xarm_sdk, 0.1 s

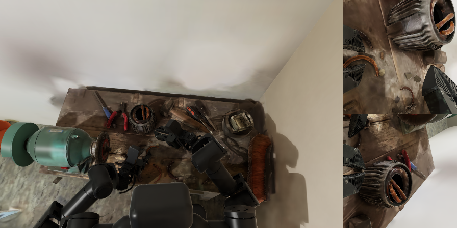R 447 29 128, 46 67 -59, 82 -58 -2, 6. L 373 92 34, 65 -30 -70, -42 -91 0, 23. Camera 62 -35 1154, 42 -1 -91, -3 -100 0
right.set_servo_cartesian([446.8, 29.0, 127.6, -178.4, -54.0, 53.4])
right.set_gripper_position(56)
left.set_servo_cartesian([373.5, 92.0, 34.2, -179.8, -45.9, -24.7])
left.set_gripper_position(206)

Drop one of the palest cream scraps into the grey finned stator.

right.set_servo_cartesian([498.3, 73.2, 156.6, -179.7, -54.5, 59.9])
right.set_gripper_position(0)
left.set_servo_cartesian([373.6, 91.1, 34.5, -179.9, -46.0, -24.6])
left.set_gripper_position(215)
